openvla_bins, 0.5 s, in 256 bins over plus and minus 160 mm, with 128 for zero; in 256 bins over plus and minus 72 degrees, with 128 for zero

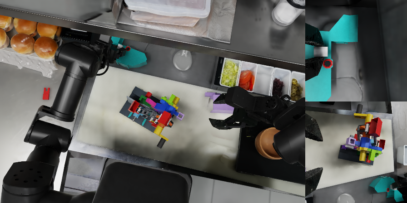R 205 33 845, -49 4 87, 31 -93 22, 55. L -148 -238 1112, 23 -33 92, 92 38 -9, 20. Camera 1110, 0 -24 -97

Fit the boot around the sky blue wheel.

128 128 128 128 128 128 152 129 125 113 128 128 128 15
